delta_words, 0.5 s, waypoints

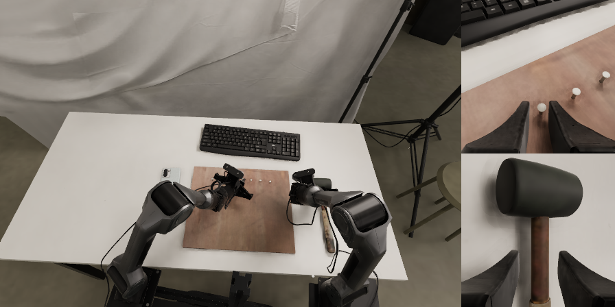R 340 890 410, 55 77 32, 83 -56 -7, 32. L 50 920 491, 44 60 67, 83 1 -56, 16. Camera 946, 1 83 56, 100 -1 0

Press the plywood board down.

R left 39 up 23 near 14 tipnear 2 ccw 5 tipleft 15 close 32 L down 4 away 1 tipaway 0
